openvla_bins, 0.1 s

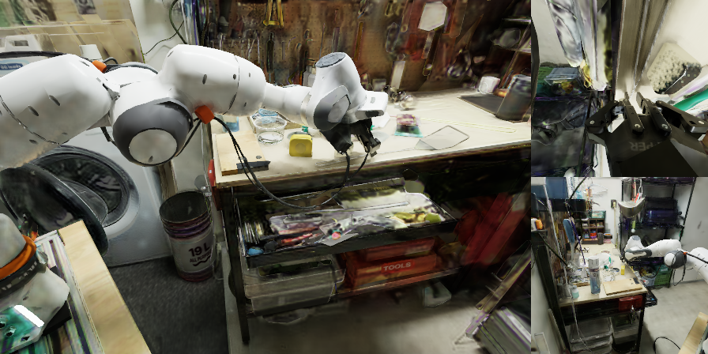R 330 -83 826, 52 55 65, -28 -61 74, 24. Camera 413, -2 -83 -55

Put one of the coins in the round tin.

128 128 128 128 128 128 67
